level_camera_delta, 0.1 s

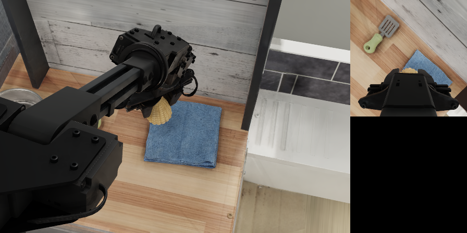R -26 542 375, -12 97 22, 86 -1 51, 33. Camera 607, 0 84 54, 100 0 0

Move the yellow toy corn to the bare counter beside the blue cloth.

R519496487501484500467
